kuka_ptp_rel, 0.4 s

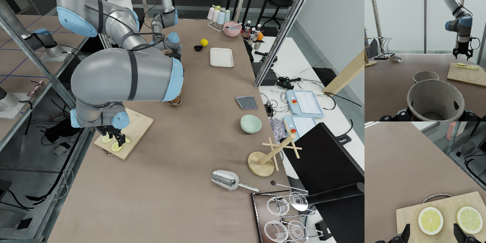R joints -37 -146 123 -40 85 246, -7 -656 69, -21 -31 -93, -82 58 -1, 84. L joints -18 -138 -88 15 104 -187, 304 -147 129, -1 -96 -29, -100 1 -1, 77. Camera 413 -1070 914, -3 57 -82, 100 6 1

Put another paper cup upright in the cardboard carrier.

R: GRIP(83.8)
L: PTP_REL {A1 -0.47, A2 -1.14, A3 1.16, A4 0.19, A5 1.91, A6 -0.16}
L: GRIP(77.6)
